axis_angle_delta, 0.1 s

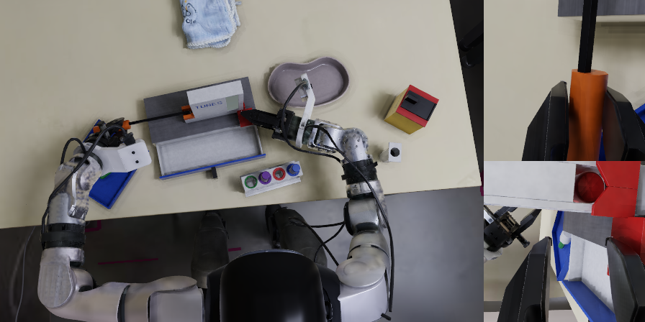R 331 5 81, 37 91 -17, 10 -22 -97, 28. L 331 260 74, 69 -29 -66, -71 -10 -70, 18. Camera 114 31 921, 15 -1 -99, -7 -100 0

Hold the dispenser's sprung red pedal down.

right position: -0.1 0.2 -1.6; rotation: -0.86 0.13 0.49 0.6; gripper: 2.8
left position: 0.0 0.0 0.0; gripper: 0.0
